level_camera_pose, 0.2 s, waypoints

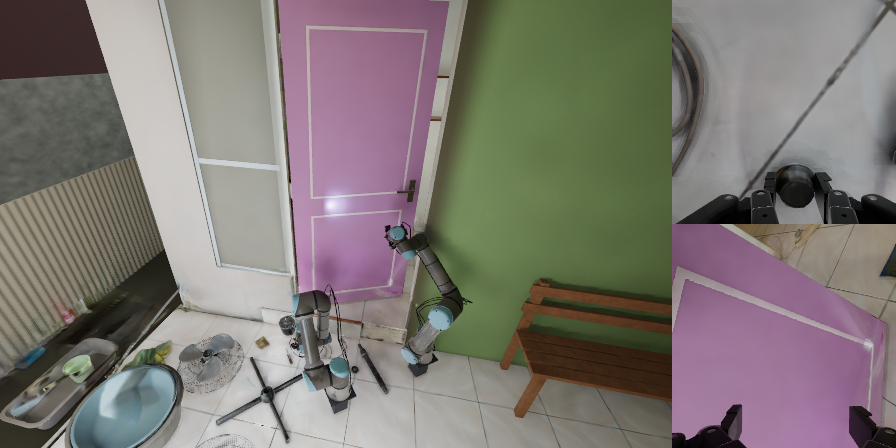R 355 1013 1600, 2 62 78, 26 75 -60, 88. L -230 1917 1476, -10 97 22, -91 0 -41, 35. Camera 1932, 1 50 87, 100 -2 0
R589753650502562578526575440088 L443979619490597522409500459035

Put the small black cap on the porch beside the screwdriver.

L443981619490597522409500459000
